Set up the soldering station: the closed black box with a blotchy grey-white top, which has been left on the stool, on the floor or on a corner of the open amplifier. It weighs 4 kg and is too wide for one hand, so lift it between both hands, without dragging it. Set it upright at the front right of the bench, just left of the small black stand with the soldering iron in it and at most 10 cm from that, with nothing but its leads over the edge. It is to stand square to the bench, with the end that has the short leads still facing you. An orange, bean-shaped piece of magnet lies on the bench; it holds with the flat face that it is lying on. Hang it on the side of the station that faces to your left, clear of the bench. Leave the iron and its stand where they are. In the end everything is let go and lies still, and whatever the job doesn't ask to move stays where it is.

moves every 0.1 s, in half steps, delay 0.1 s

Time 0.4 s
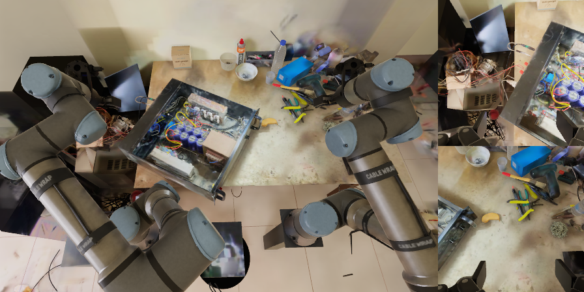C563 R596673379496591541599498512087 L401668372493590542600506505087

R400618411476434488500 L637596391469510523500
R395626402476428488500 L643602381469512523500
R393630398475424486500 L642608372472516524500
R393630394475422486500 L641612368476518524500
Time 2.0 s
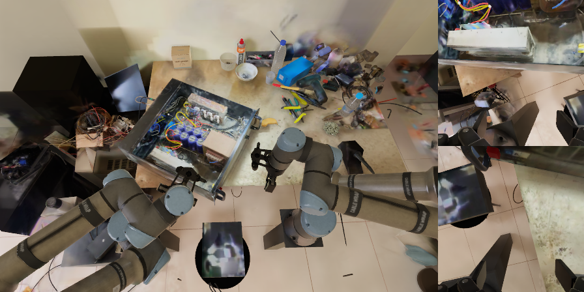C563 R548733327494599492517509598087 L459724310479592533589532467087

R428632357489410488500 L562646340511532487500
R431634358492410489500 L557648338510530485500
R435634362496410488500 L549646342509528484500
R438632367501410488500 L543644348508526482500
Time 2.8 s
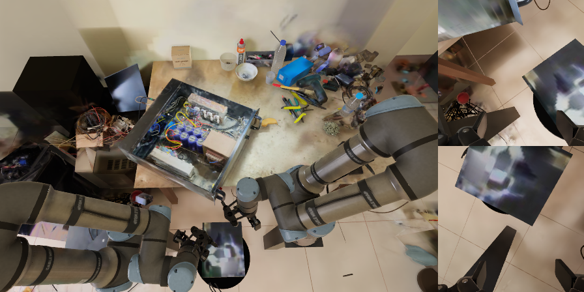C563 R531765295511599489448515584087 L473759274499590543582525449087

R462622432496440505500 L529622394504516482500
R466616448492450506500 L525614403502514483500
R470606466489460508500 L525606414502512483500
R475598479485468510500 L522598422500510484500
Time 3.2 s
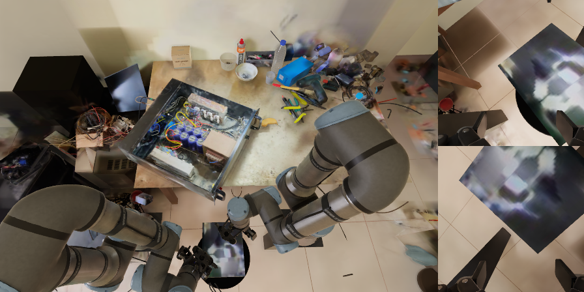C563 R526780286512599491428515567087 L477774260509589544580520443087

R481586494480476513500 L523592429500508484500
R483578507478482514500 L522586434500508484500
R487566518475488518500 L522582439501506486500
R489558526472492520500 L522578443501506486500
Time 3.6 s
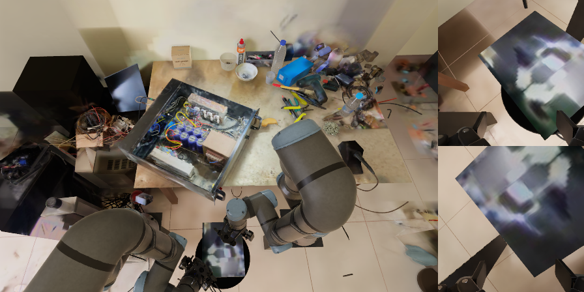C563 R523792285508598484419516557087 L480786251518588544579514440087

R493546533473496521500 L521572450500506487500
R495536537474498523500 L519564456500506487500
R496524536477502521500 L514554463499504489500
R500516534481502519500 L513544468500504491500
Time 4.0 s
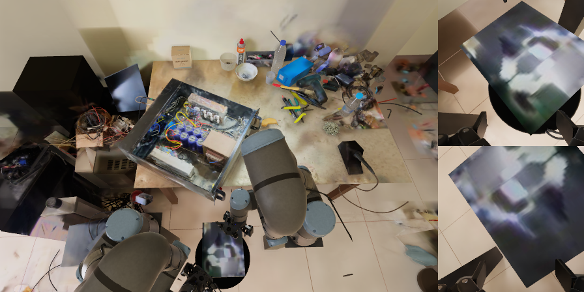C563 R522797288501597474417515554087 L482794246523587544578510438087

R501510527486502516500 L510534476499502494500
R501506522489502513500 L508526482
R500504513493502508500 L505516488
R500502509496502505500 L503510494
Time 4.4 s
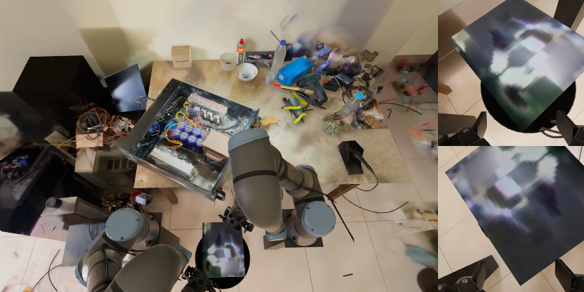C563 R521799291494595468417513554087 L483798242526587543578508438087

R500500504 L503506496
L501502497
L502502499
hold
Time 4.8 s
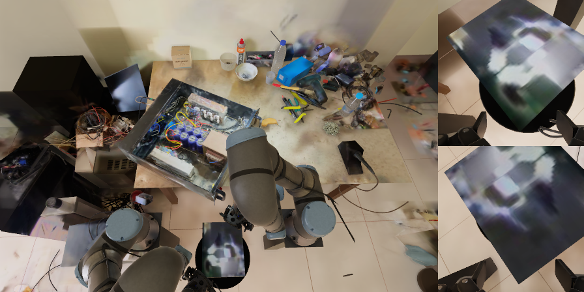C563 R521799292492594467417512554087 L484799242526587543578508438087

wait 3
R500508504 L503508501
R500516509 L503516501
R500534516500498500500 L505534502499498498500
R497548520500496500500 L506548503
R498560517 L505560504
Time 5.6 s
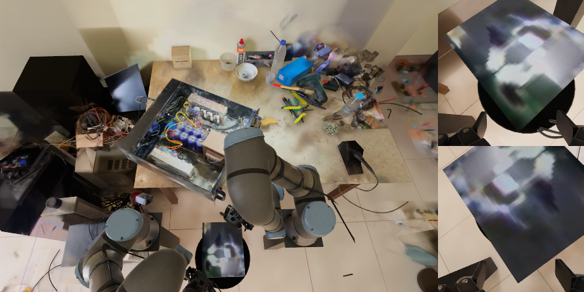C563 R522801293492594467417513554087 L484801242526586543578507438087

R499568514 L504568503
R498572510 L501572502
R498574505 L501572502
R499568503 L501566502
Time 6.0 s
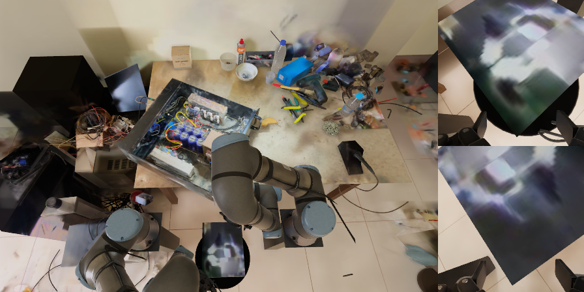C563 R522809295493594466416513553087 L485809242527586543578507438087

R498562501 L501560502
R498548501 L501546502
R498538501 L500536500
R498524501 L498524501
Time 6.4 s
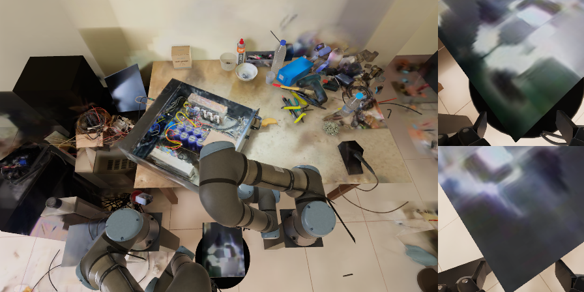C563 R522817295493594466416513553087 L485817242527586543578506438087

R500514500 L498514501
R500508500501500502460 L498508501500500500460
R499504498501500502460 L500504500500500500460
R497502499501500502460 L500502500500500500460
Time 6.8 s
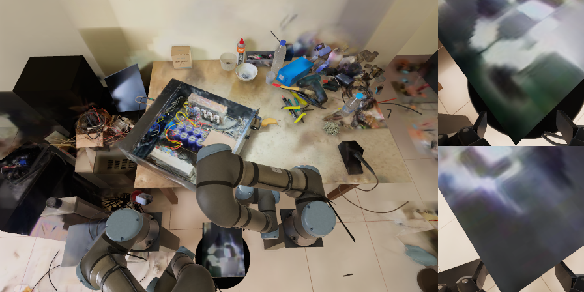C563 R522818295493594466416512553087 L485818242527586543578506438087

hold
R500500500500500500460 L500500500500500500460
R502496504498500501460 L498498501503498501460
R502496504498500501460 L498498501503498501460
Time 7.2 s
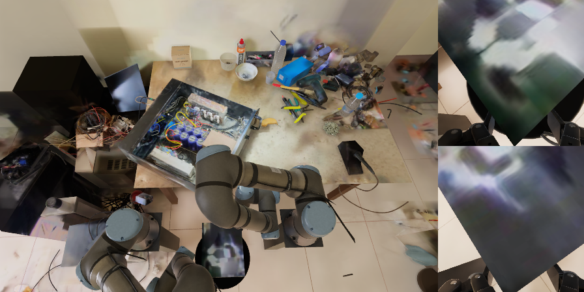C563 R522818296493594467416512553069 L485819242527587542578506438070

R499496503498500501460 L498498501503498501460
R498496501498500501460
R498496501500500500460
R497496499500500500460
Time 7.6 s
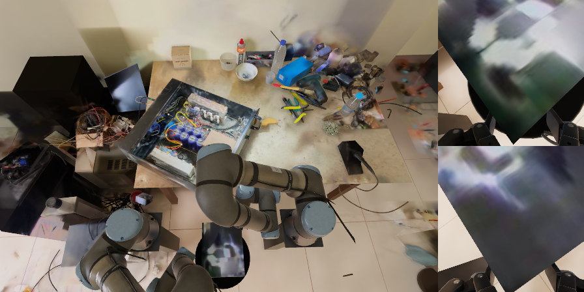C563 R522818296492594467416512553066 L485819242526586543579507439068

R497498499500498500460
hold
hold
R496498497
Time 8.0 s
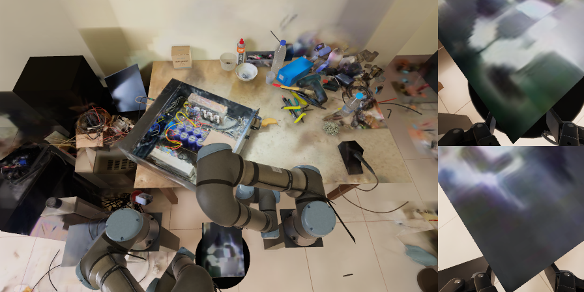C563 R522818296493594467416512553064 L485819242526586543579507439067

R496498497
R496498497
R500500500 L500500500
R500500500
R499500498500500500460 L499500498
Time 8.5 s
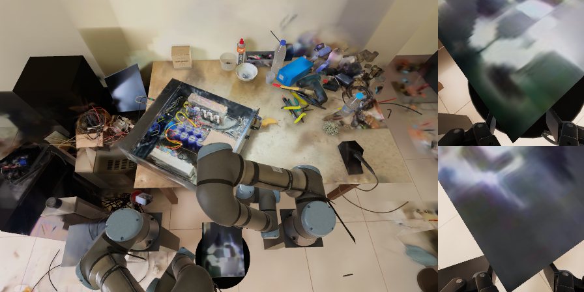C563 R523818297493594467416512553062 L485819242526586543579507439067

R500498500500500500460 L498498496
R500498500500500500460 L498496496
R501496502 L497496495
R505490509500500500460 L497494495
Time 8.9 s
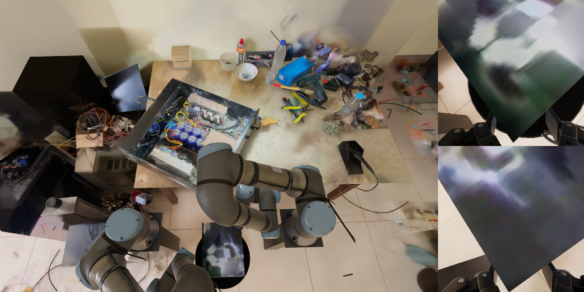C563 R523818297493594467416512553058 L484819241526586544579507439065

R507482512500500500460 L497494495
R505484513500500500460 L497494495500500500460
R504488512498500501460 L498496496500500500460
R502492508498500501464 L498496496500500500460
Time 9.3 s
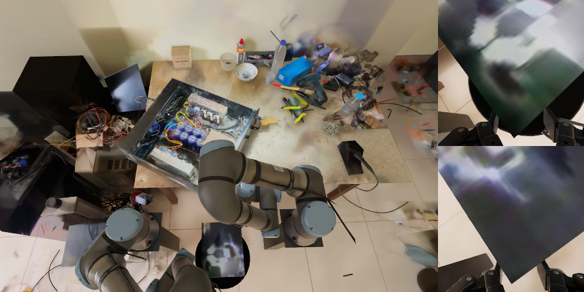C563 R524817298493594467416512553046 L484818241526586544579507439060

R503496505498500501468 L498496496500500500460
R502498504498500501470 L498496496500500500460
R502498504500500500473 L497496495500500500460
R501498502500500500474 L498496496
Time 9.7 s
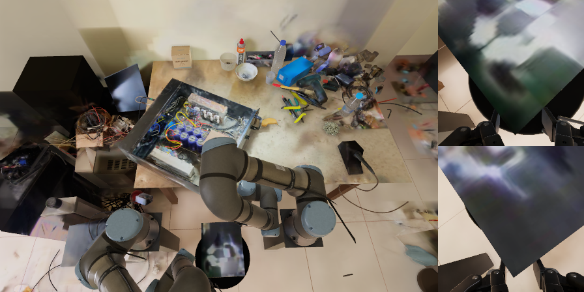C563 R524816299493594467416512553037 L484818240526586544579507439056

R501498502500500500475 L498498496500500500460
R500498500500500500476 L499498498500500500460
R498498501500500500477 L500498500500500500460
R497498499500500500478 L500498500500500500460
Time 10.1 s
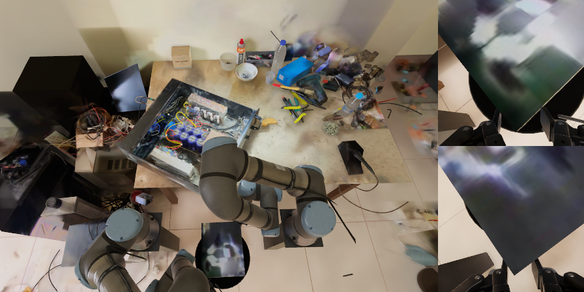C563 R525816299493594467416513553034 L483818240526586544579507439053

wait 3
R497498499
R495498498 L501498502
R495498498 L501496502
R494498497 L502496504
R494498497 L502496504
R493498495 L503496505
R493496495 L505496504
R493496495 L505496504
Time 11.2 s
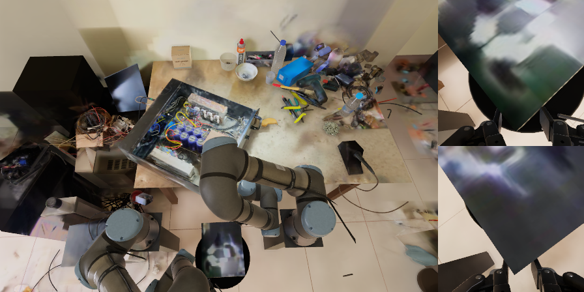C563 R525817300494594468416513553032 L483818240526586543579507439052

R492496493 L503498505
R491496491 L503498505
R489496492 L503496505
R490496494 L503496505
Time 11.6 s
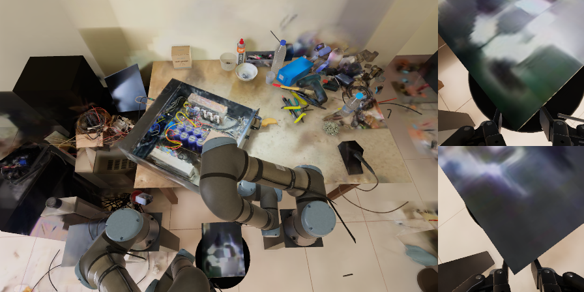C563 R525817299494595468416513553032 L483818240526587543578507438052

R490496494 L503496505
R500500500500500500490 L500500500500500500490
hold
R506498508 L494498492
R511496517 L490494485
R511496517 L487494484
R512496514500500500483 L490494485500500500462
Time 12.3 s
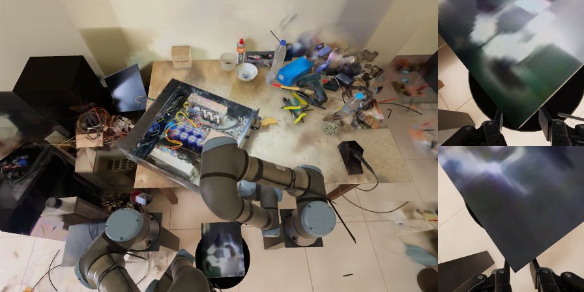C563 R525816300494595468416513553025 L483818239526587543578507438047

R506496508500500500490 L494496489500500500467
R502498504500500500495 L497496495500500500474
L501496497500500500477
L502498499500500500478
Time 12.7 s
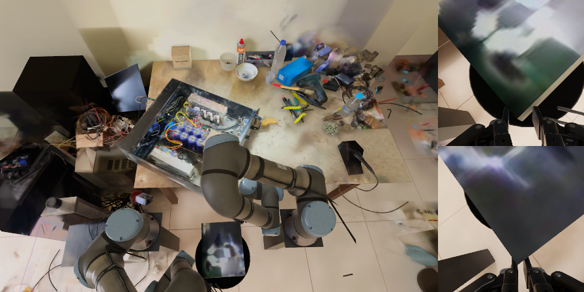C563 R527816301495595468416513553012 L482818238525587543578507438033

L502498499500500500480
L500498500500500500480
L500498500500500500480
R498498501500500500540 L500498500500500500540
R498498501500500500540 L500498500500500500540
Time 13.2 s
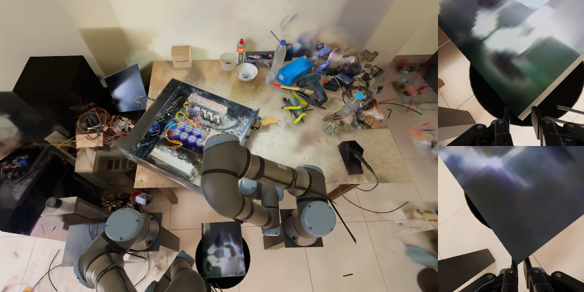C563 R527816301495595468416513553012 L482818238525587543578508438031

R498498501500500500540 L500498500500500500540
R498500501498500501540 L500498500500500500540
R500500500500500500540 L500498500500500500540
R500500500500500500537 L500498500500500500528
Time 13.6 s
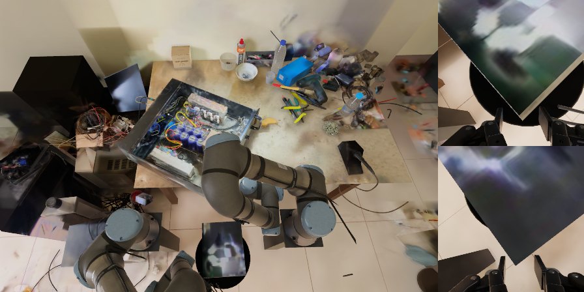C563 R527816302495595468416513553052 L482818238525587543578508438065

R500500500500500500525 L500498500500500500513
R500500500500500500525 L500498500500500500507
R500500500500500500517 L500498500500500500507
hold
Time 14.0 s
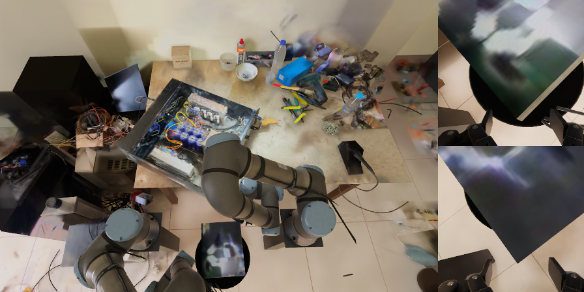C563 R527816302495595468416513553076 L482817238525587543578507438076

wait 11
R495502496 L502502504
R492504493 L504504507
R488506490499500503500 L505504509
R485506490 L506506511
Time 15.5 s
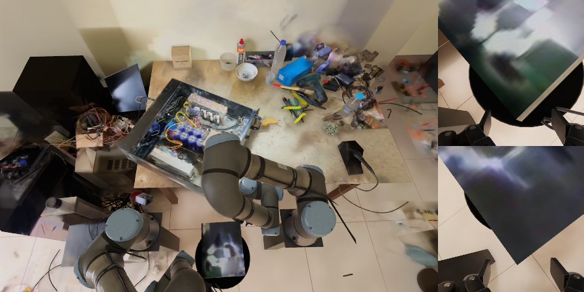C563 R526816301494595468416513553078 L482817238526587543578507438078

R487508489 L506506511
R487506489 L506504511
R488506490 L505504509
R491506491 L503504510
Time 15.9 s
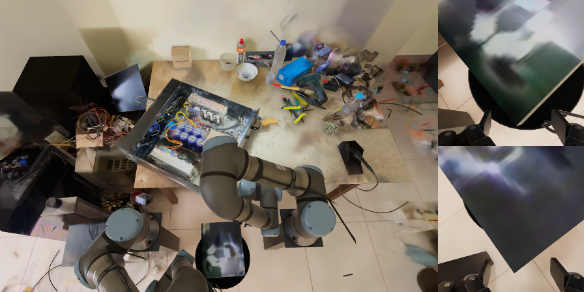C563 R524817300493594468416512553078 L483818239526587543578507438078

R491506491498498501500 L503504510
R492504493 L502504508
R494504492 L502504508
R494504494 L501502506
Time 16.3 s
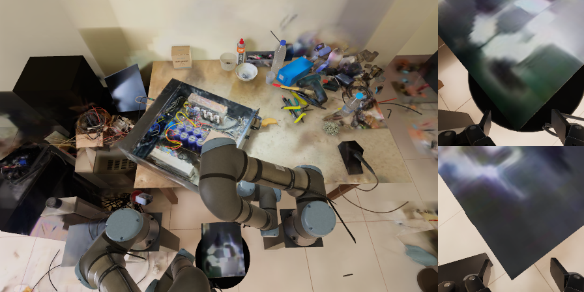C563 R523817299493594467416512553078 L483818240526587543578507438078

R494504494 L501502506
R495504496 L503502505501500497500
R495504496 L503502505
R495504496 L503502505
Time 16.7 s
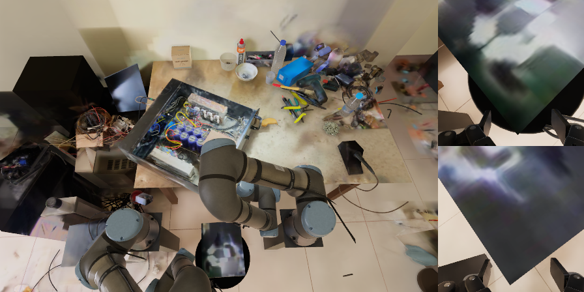C563 R522818298493594467416512552078 L484818240526587543578507438078

R494504494 L501502506
R494504494 L501502506
R496504493498500501493 L501502506500500500493
R497504495498500501493 L501504506501500502493
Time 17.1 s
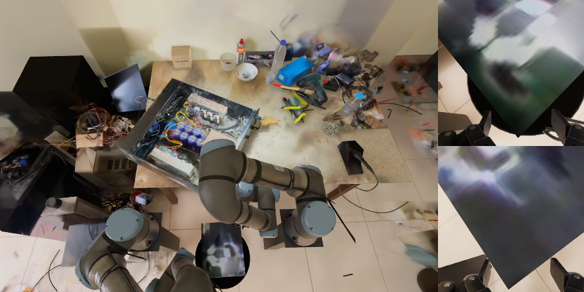C563 R522818298493594467416512552078 L484819241527586543579506438078

R495504496498500501493 L501504506501500502493
R495504496 L500502504
R496502497500500500494 L502502504500500500493
hold
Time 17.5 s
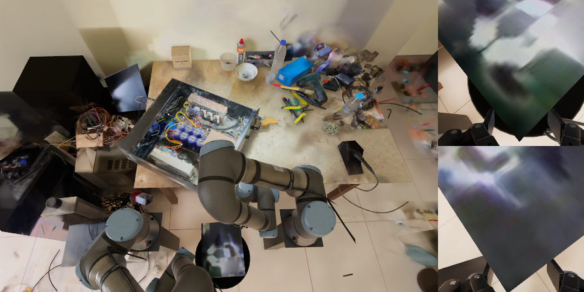C563 R521818297493594466416512552071 L484819242526586543578507438071

hold
hold
hold
hold
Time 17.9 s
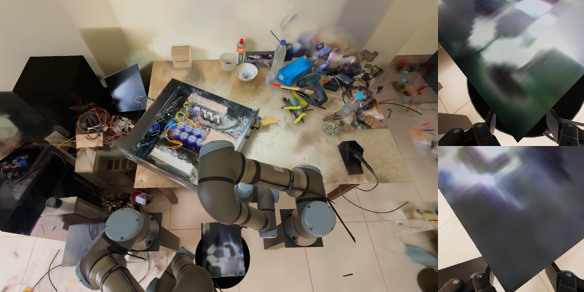C563 R521818297493594466416512552067 L484819242526586543578507438067

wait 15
R502500499500500500495 L500500500500500500494
R502500499500500500495 L500500500500500500494
R502500499500500500495 L500500500500500500494
hold
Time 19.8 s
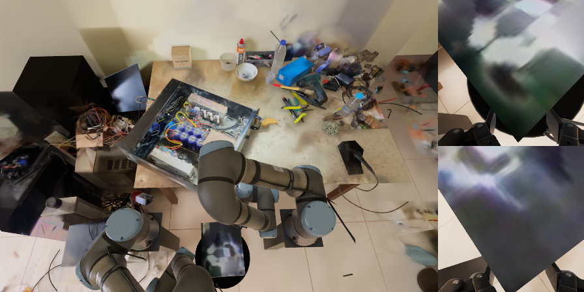C563 R521818297493594467416512552066 L484819242526586543578507438066

hold
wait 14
R500500500 L500500500
hold
R500498500 L499500498
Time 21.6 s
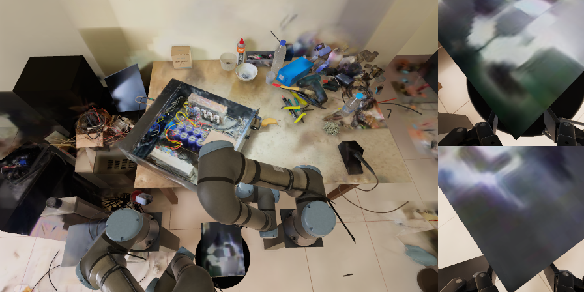C563 R522818297493594467416512552062 L484819241527586543578506438062

R501498502 L498498496
R504498503 L500498496
R505498504 L499498494
R505498504 L500498496
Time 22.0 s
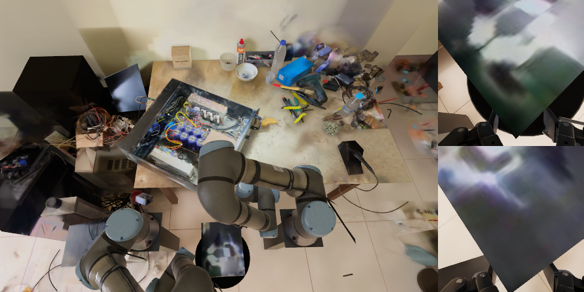C563 R522818297493594467416512552062 L484819241526586543578507438061

R502498504 L500498496
hold
hold
hold
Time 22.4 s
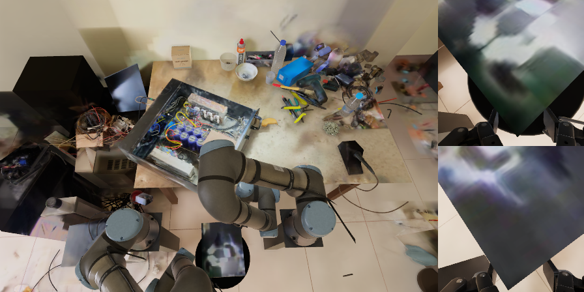C563 R522818298493594467416512552062 L484818241526586543578507438061

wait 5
L501500502
R499502498
hold
R498502496 L502500504
hold
hold
